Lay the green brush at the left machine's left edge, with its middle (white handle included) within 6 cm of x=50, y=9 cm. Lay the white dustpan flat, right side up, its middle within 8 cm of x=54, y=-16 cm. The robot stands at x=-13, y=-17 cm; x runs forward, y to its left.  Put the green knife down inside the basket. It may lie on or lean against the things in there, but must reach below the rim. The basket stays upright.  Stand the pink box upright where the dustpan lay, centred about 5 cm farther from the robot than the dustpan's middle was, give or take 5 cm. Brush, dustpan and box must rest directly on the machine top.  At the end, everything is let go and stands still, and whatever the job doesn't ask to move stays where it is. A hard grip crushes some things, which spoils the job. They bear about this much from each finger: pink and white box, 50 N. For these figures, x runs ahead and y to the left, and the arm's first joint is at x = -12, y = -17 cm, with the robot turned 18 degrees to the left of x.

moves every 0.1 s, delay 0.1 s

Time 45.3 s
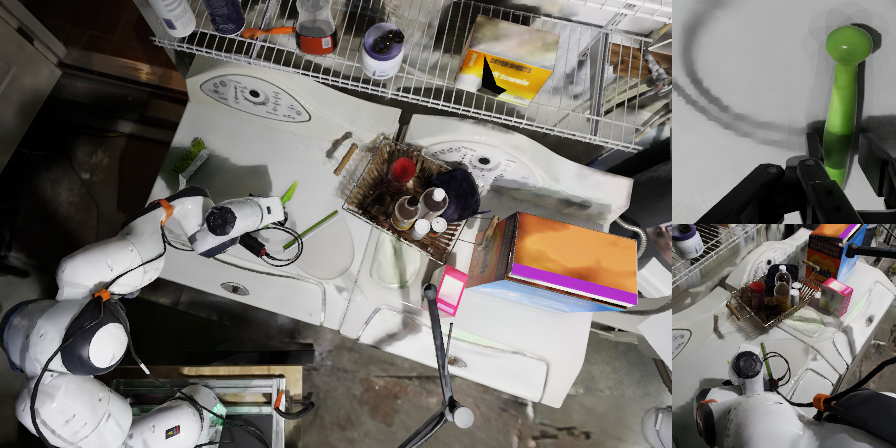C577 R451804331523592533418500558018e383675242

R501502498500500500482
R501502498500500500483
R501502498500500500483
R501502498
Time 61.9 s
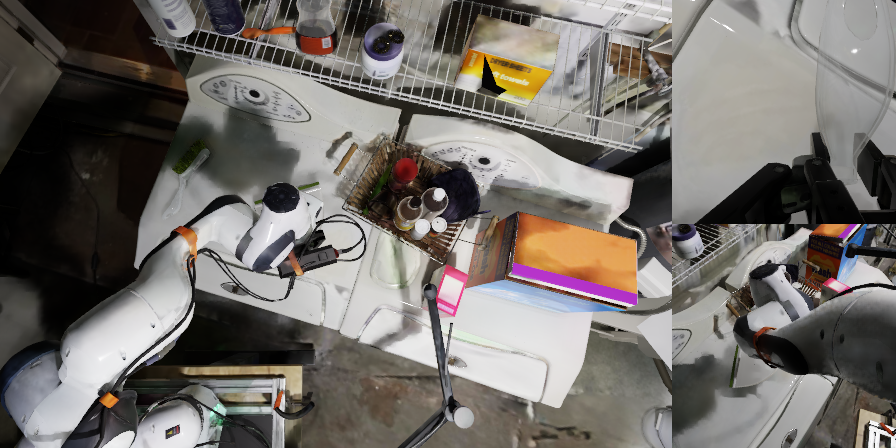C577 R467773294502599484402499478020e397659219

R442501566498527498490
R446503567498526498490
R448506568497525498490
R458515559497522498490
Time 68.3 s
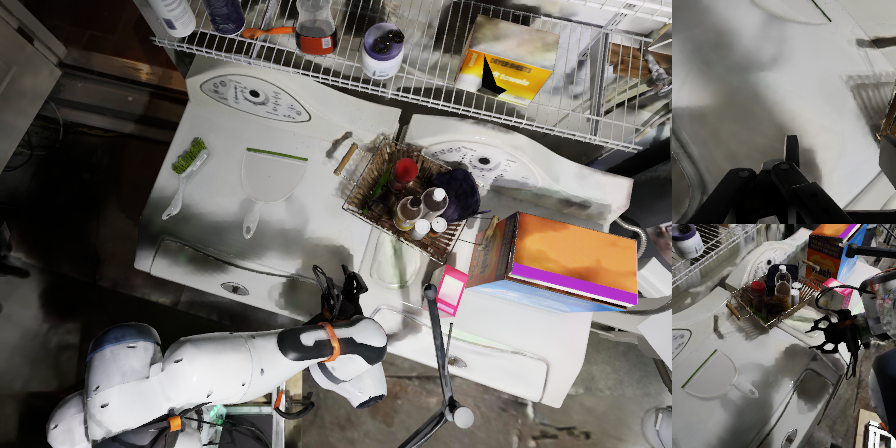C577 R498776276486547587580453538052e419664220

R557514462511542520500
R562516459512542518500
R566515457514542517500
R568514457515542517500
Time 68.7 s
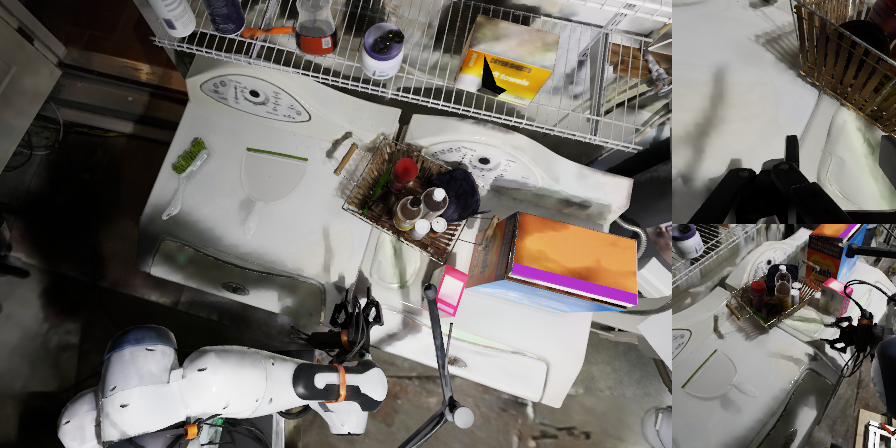C577 R515778264520535592594465493052e424665220

R569513457516541516500
R570513457517540516500
R567514459516538516500
R564515461515537515500
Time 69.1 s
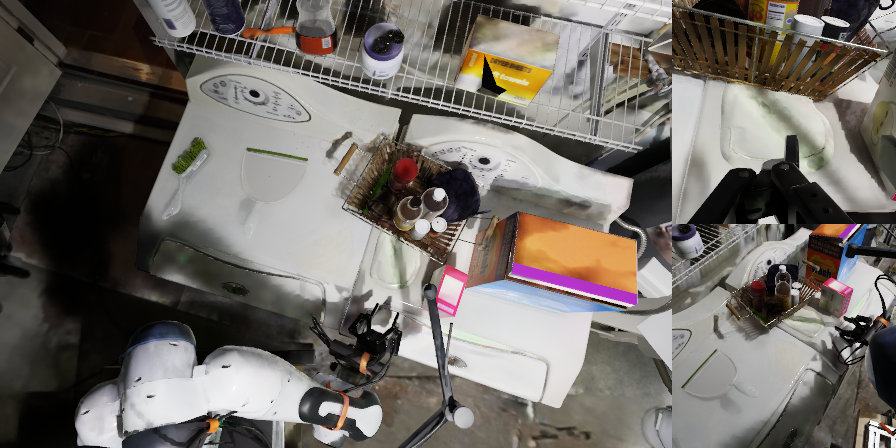C577 R534780250554523581584483449052e429669221

R554513470511529513500
R544511478509522511500
R531509487506513508500
R522507493503508505500
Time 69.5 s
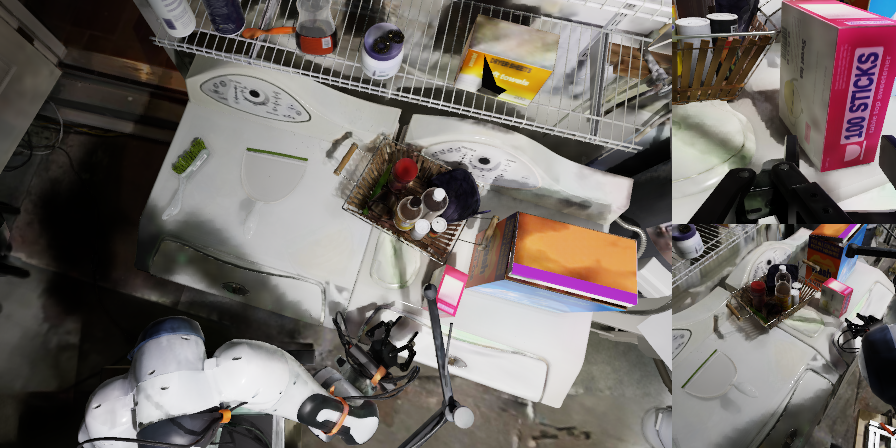C577 R545781242571521567569497428052e431671223

R516507496501504504500
R513507497501503503500
R512507498501502503500
R511507498500502503500
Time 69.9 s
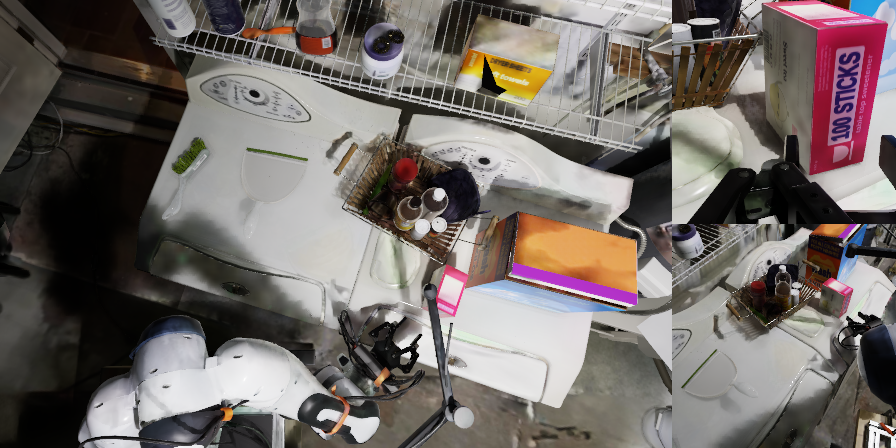C577 R547781242572521566567499426052e432672223

R510507498
R507505500
R504503500
hold
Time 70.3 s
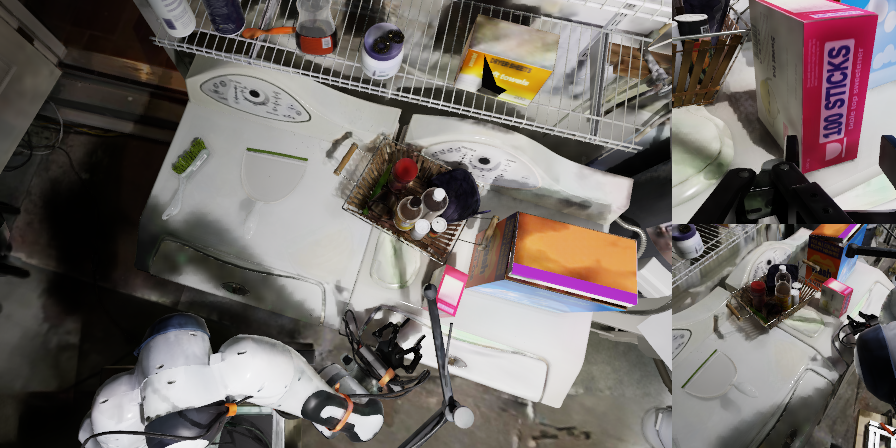C577 R550783241573523565567500425052e433673224

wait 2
R499498499
R499498500
R499498500
R499498500
R499498500
R499498500
R499498500
R499498500
R499498500
R499498500
R499498500
R498499500
hold
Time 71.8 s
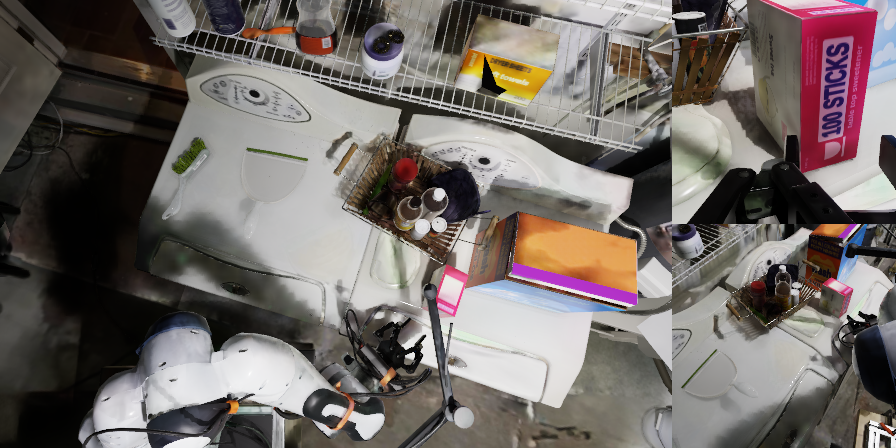C577 R550783242573523565567500425052e433674225

hold
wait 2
R503502503500497500533
R509503506500494500533
R514505510500491499531
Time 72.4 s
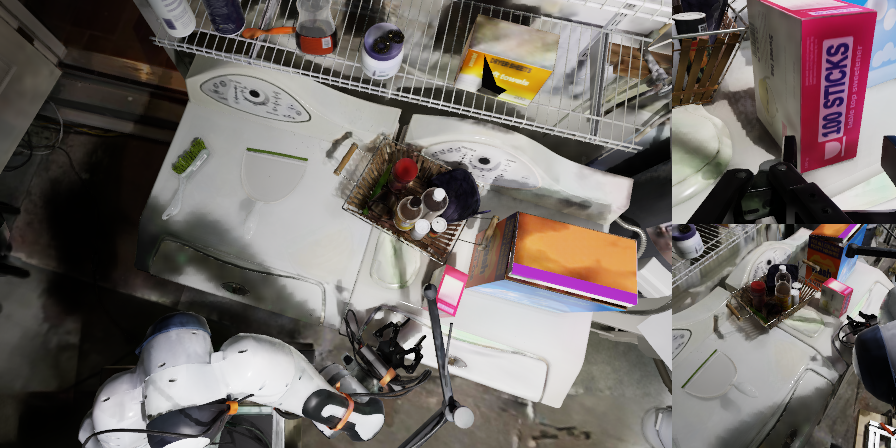C577 R550783242572523565567500426063e434674224

R519507513500488500521
R521512514500486501512
R522516515500485502500
R522518517500485502500
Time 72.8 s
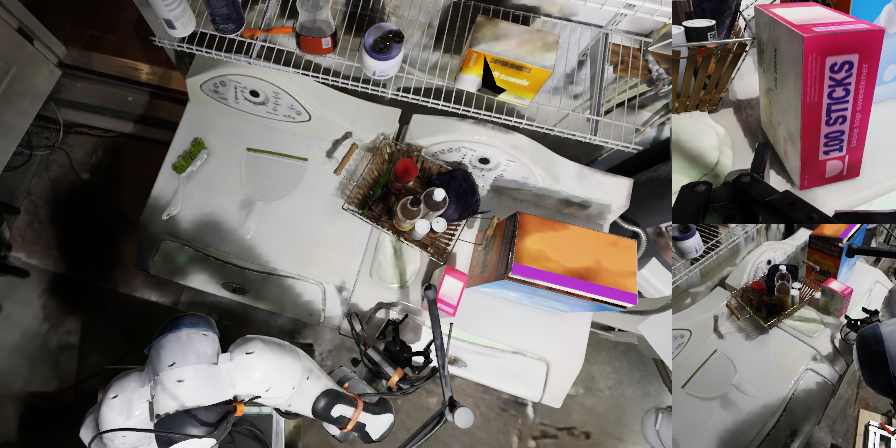C577 R554782244566521572574498432085e437677224

R521520519500485502500
R520520522500487503500
R520520524500488503500
R519518527500490503500
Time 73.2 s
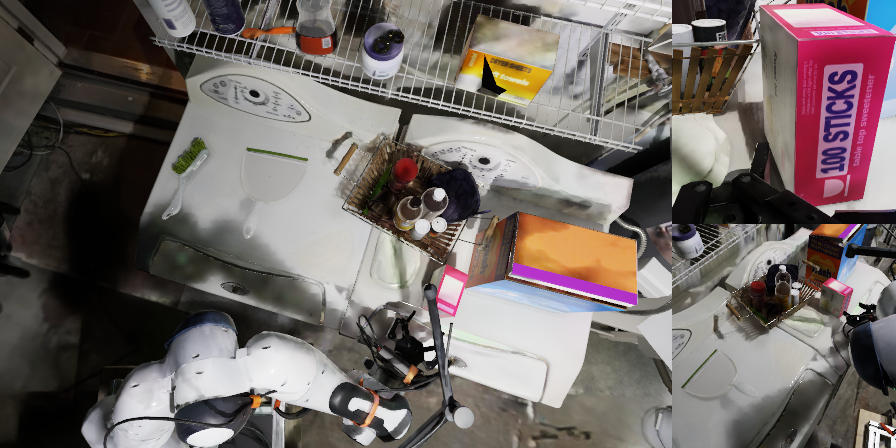C577 R560783248559521578580498440085e442682226

R518517529500492503500
R516516528500493504500
R515516527499493504500
R512516519499495504500
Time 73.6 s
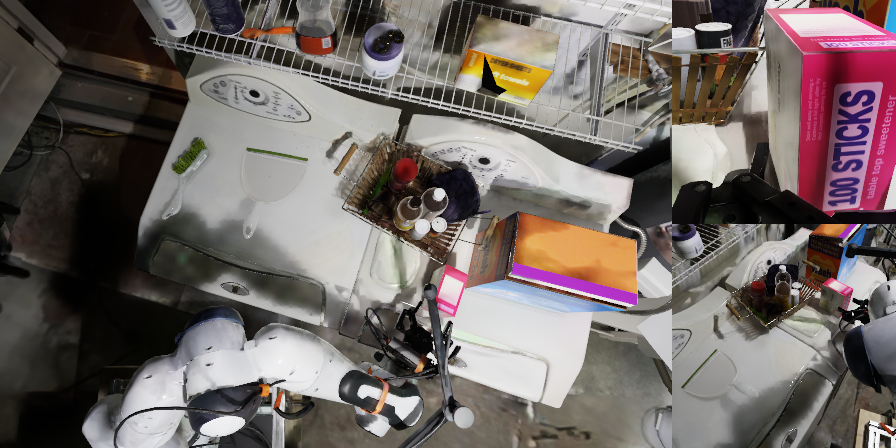C577 R565783255556520581583498444085e444687228

R508517512499496504500
R505517506499497504500
R503516503499497504500
R502515503499497503500
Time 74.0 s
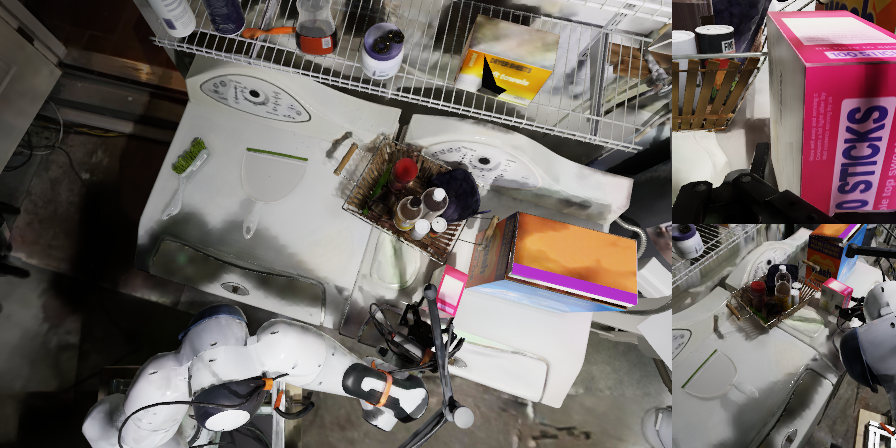C577 R566783257555520581583498445085e445689229

R502515504499497503500
R501513504499497503500
R501510504499498502500
R500505503
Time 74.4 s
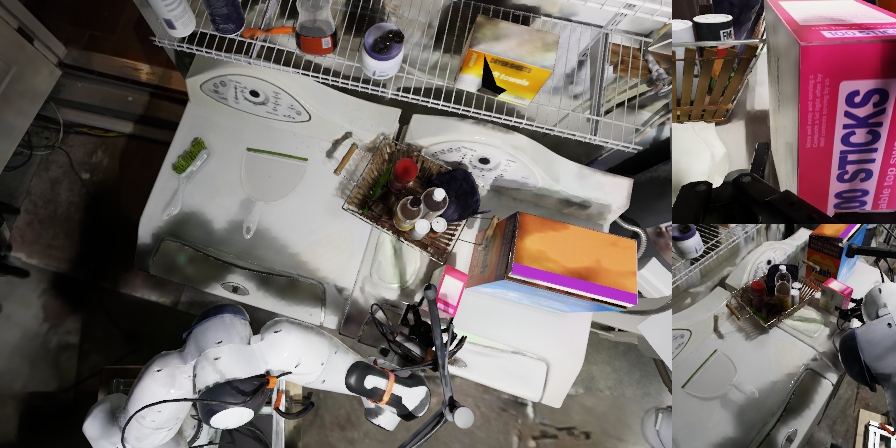C577 R567787258553523582584500446085e447691229

hold
R499498500
R499496499
R499497499
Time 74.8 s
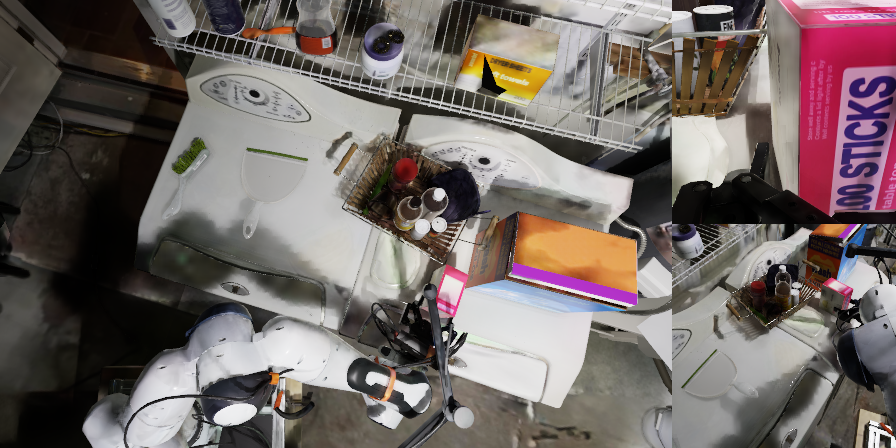C577 R567788258552523582585500447085e447692230

R498497499
R498497499
R498497499
R498497499
R498497499
R498497499
R498498499
R498498499
R498499499
R498499500
hold
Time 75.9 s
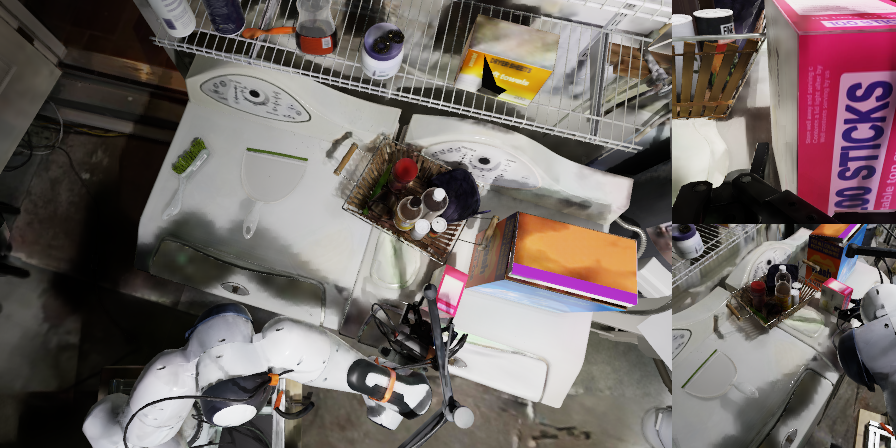C577 R567787258552523582585500447085e447692230

hold
hold
hold
hold
R499501501500500500460
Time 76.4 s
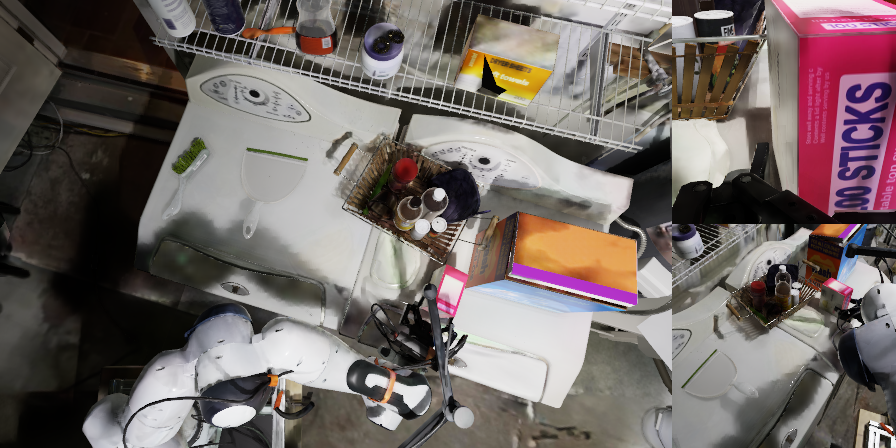C577 R567787258552522582584500446085e447691229

R500501501500500500460
R500501500500500500460
R500500500500500500460
R500500500500500500460
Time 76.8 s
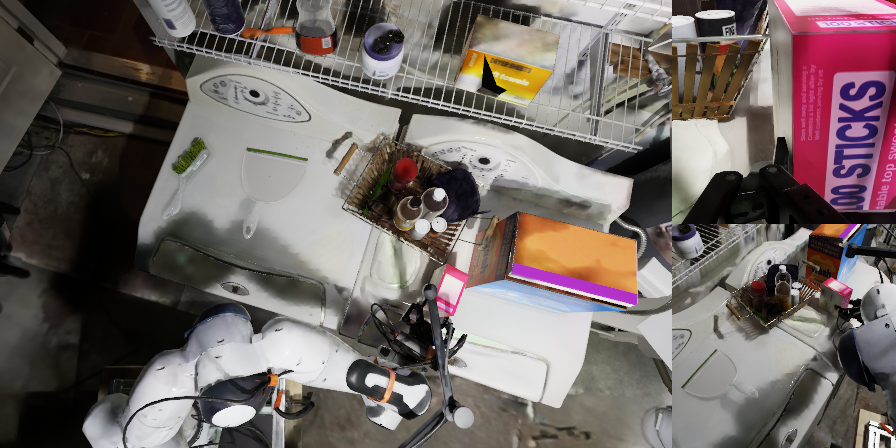C577 R566787258552522582585500447060e447691230

R501500500500500500460
R501500500500500500460
R501500500500500500460
hold
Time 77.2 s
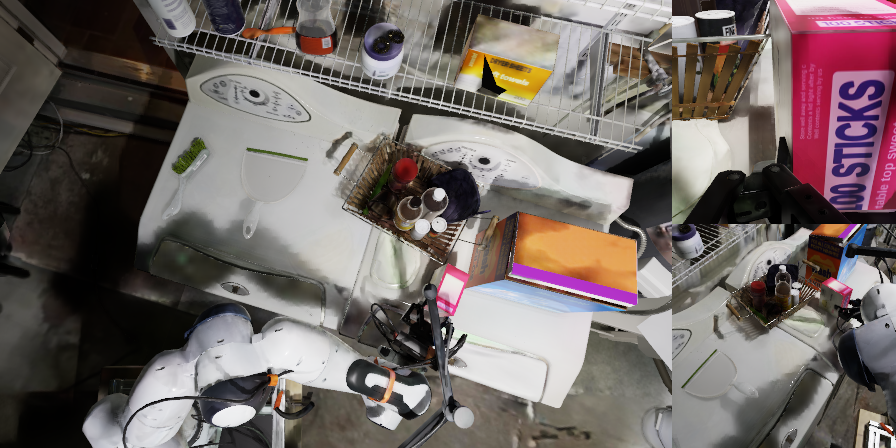C577 R566787258552522582585500447060e446691229

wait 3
R499494498
R498487497
R489488489500502500490
R480489482500505500490
R465491481501504500490
R454492484
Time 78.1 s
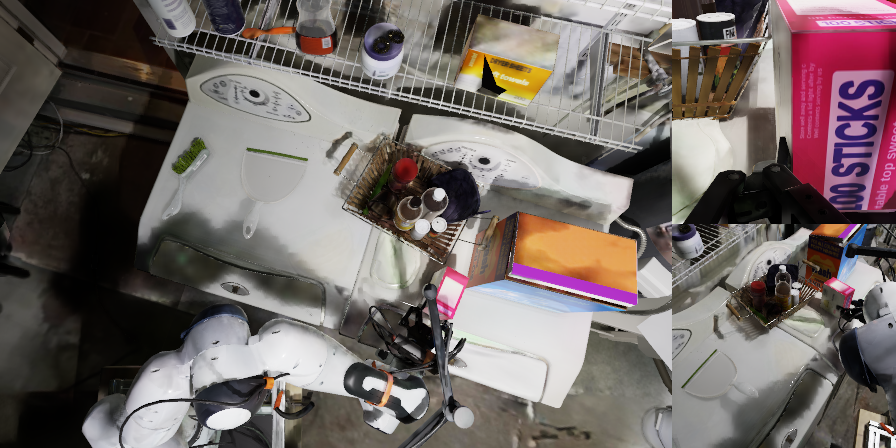C577 R563786255553524581583501445060e444687229

R439486494501499499490
R427481503501496498490
R419477513501494498490
R416475519501493498490
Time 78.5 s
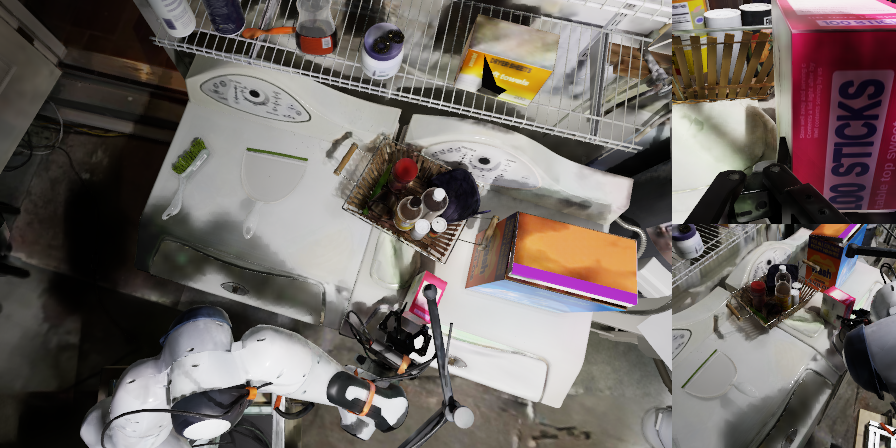C577 R546785254551524582585501447058e436678227

R415478529502493498460
R409483543502490500460
R418488550502492499460
R429493551500493498490
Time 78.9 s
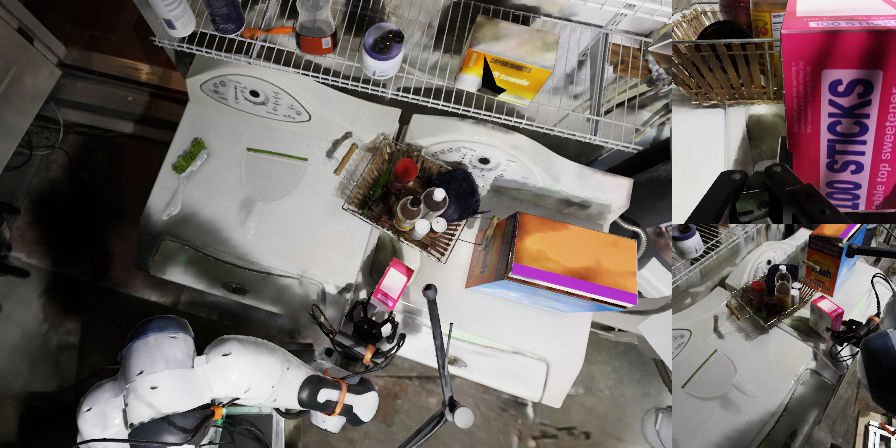C577 R521781266543523587590502456058e425668223

R441496551500495498490
R449499553500496498490
R459503546500497498490
R467507540499498497490
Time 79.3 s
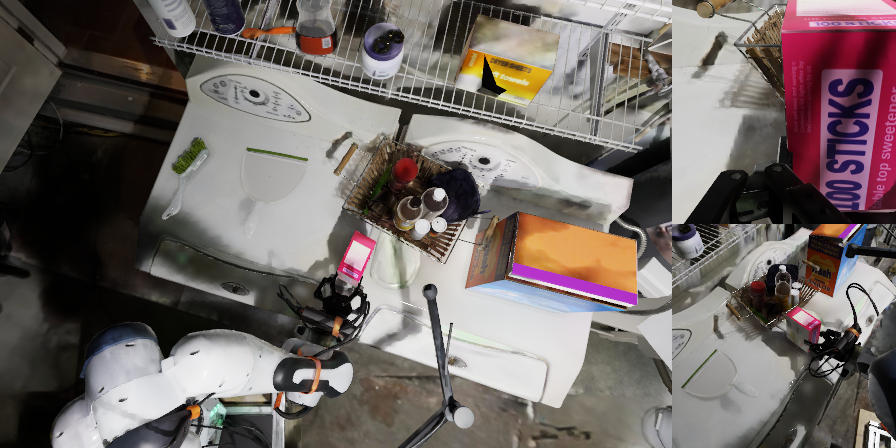C577 R501782283535522591593502464058e418664221

R481512526499500497490
R491515515499501497490
R500519506498502498490
R505522502498503498490
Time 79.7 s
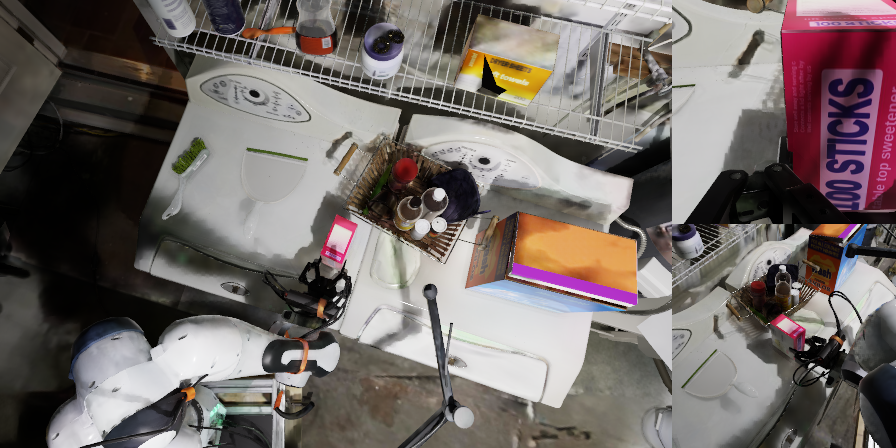C577 R494785290532523592594502467058e415665224

R507516501499503497490
R509511501500502497490
R510506501500502497490
R511503501500502497490
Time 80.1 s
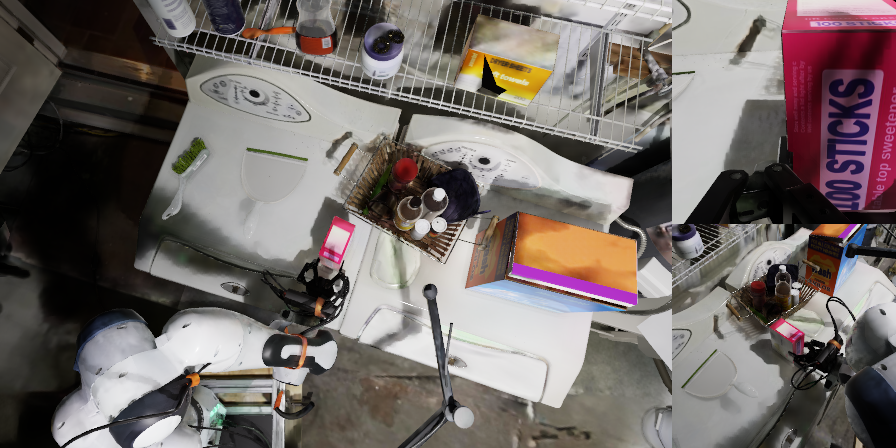C577 R493789290533523592594502466058e416667227

R511503501500502497490
R511503501500502497490
R509503501
R506502501
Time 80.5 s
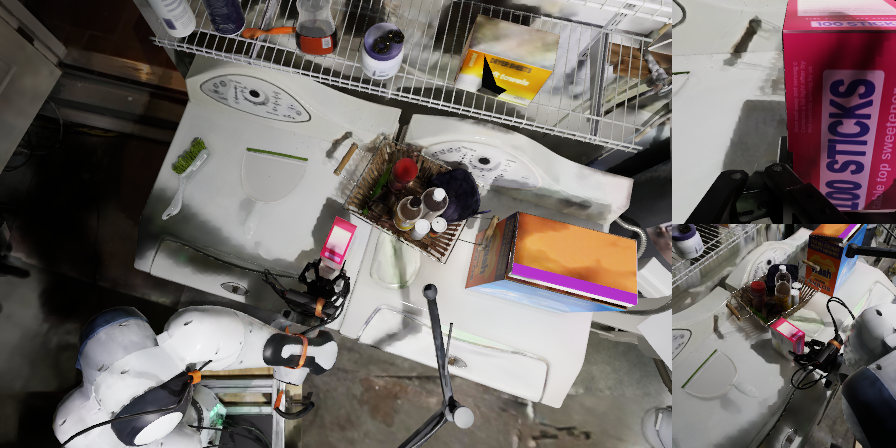C577 R495789291534522591594501465058e416668228

R504501501
hold
hold
hold
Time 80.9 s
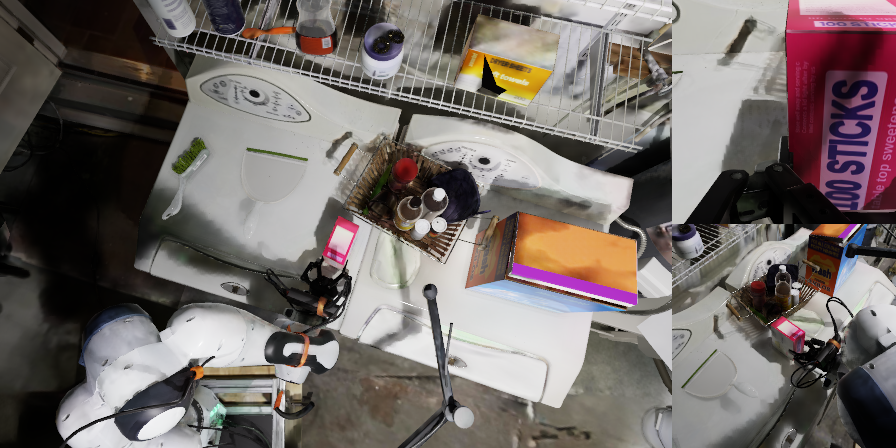C577 R496789291535522591593500464058e416669229

hold
R499500499500500500527
R499499499500500500527
R499499499500500500527
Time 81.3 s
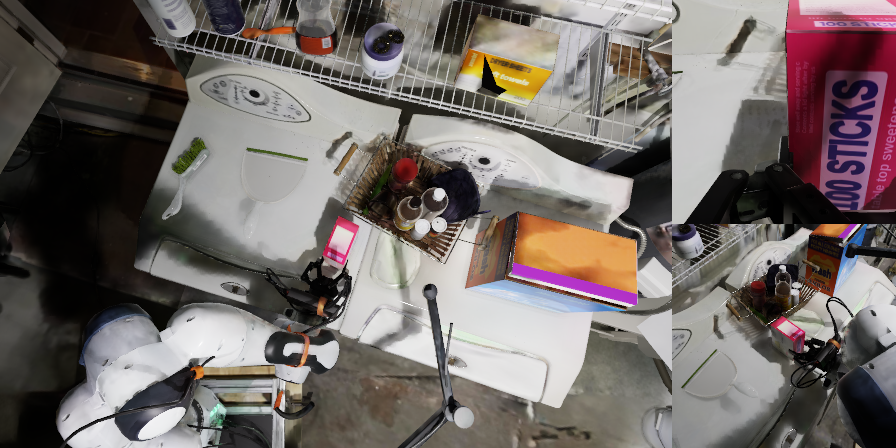C577 R496789291535522591593500464064e416669229

R499499499500500500520
R499498500500500500511
R499498500
R496497492
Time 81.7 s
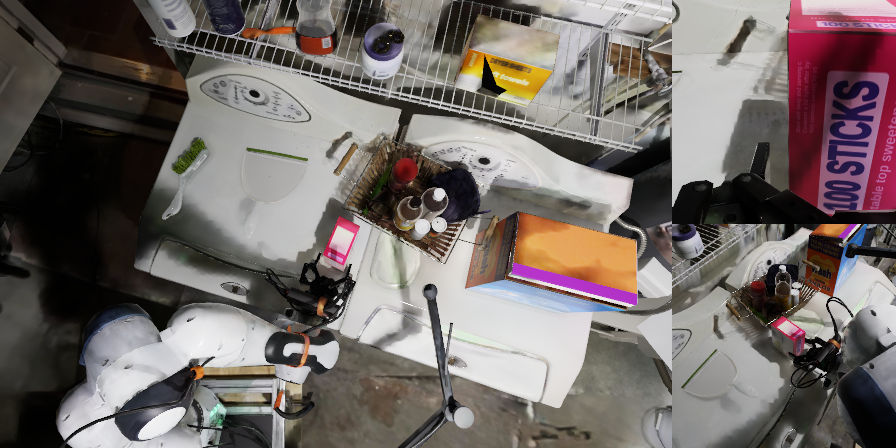C577 R496789291535522591593500464084e417669229

R493496485
R490491477
R487486471
R484476467
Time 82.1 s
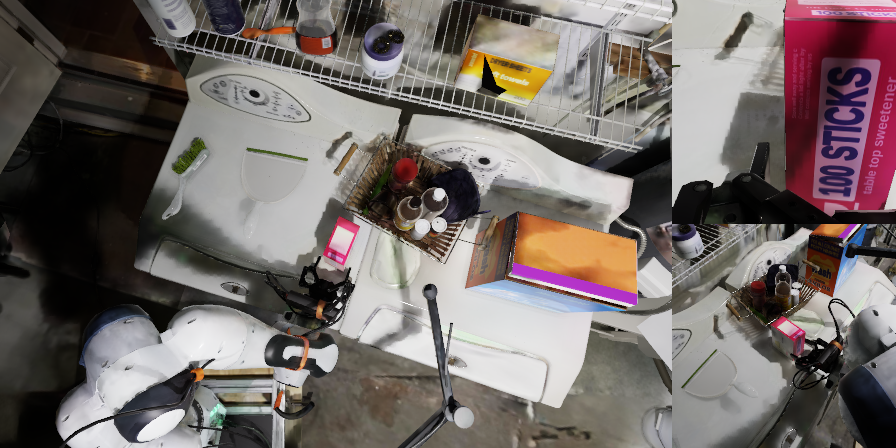C577 R495790287536523590593499464084e416667227

R482469465
R482467470
R482469475
R484478485
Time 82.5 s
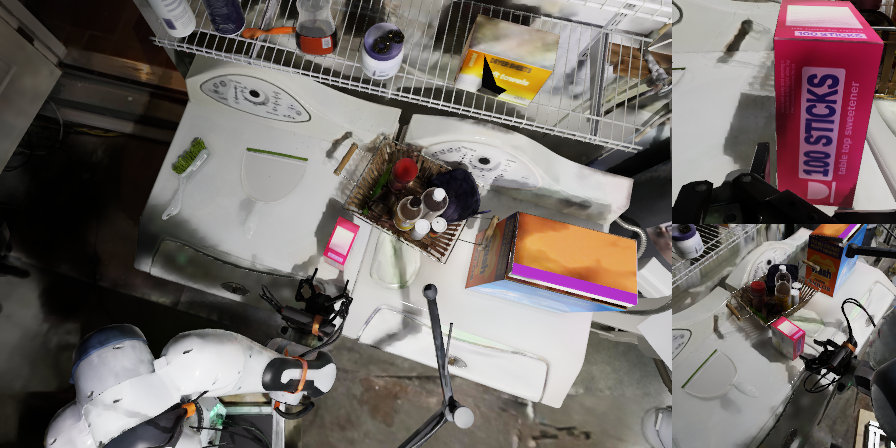C577 R493783278536522591593498464084e416662218

R486486492
R489493496
R490498498
R492499498
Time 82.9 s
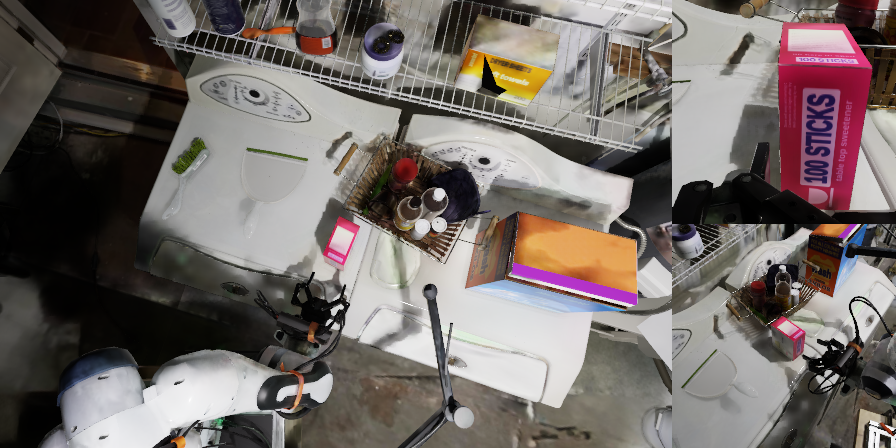C577 R491780276536521591593499463084e415658211

R494499498
R497498499
R499498499
hold
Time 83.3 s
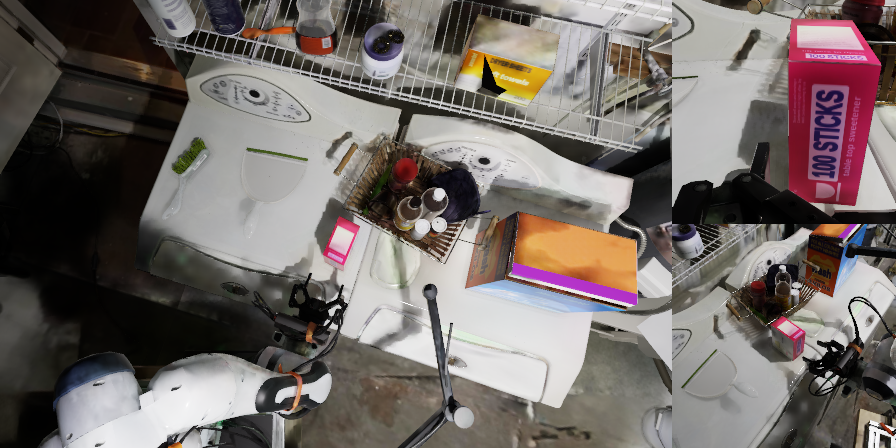C577 R490780276535522591593499464084e414658210

hold
hold
hold
hold
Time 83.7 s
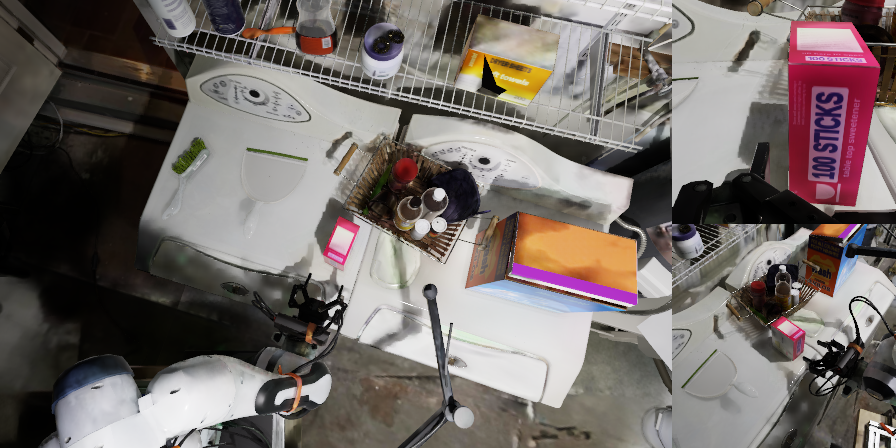C577 R490779275535522591593500464084e414657209

hold
hold
hold
hold
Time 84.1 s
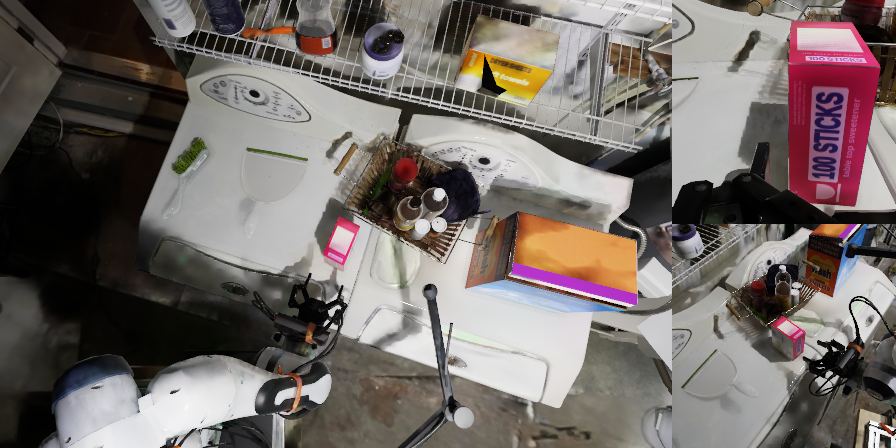C577 R490779275535522591593500464084e414657209

hold
hold
hold
hold
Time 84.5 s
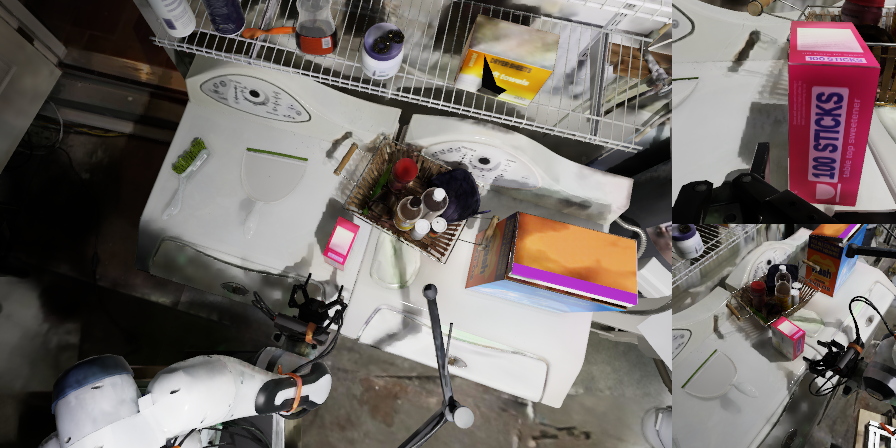C577 R490779275535522591593500464084e414657209

hold
hold
hold
hold
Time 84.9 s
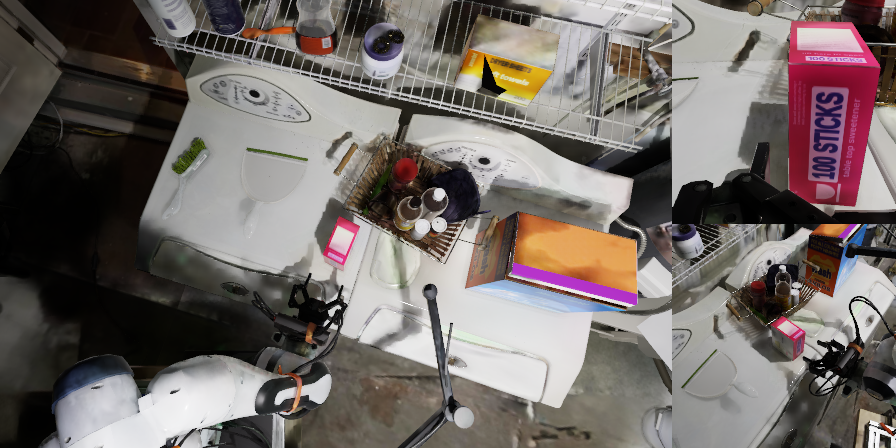C577 R490779275535522591593500464084e414657209

done
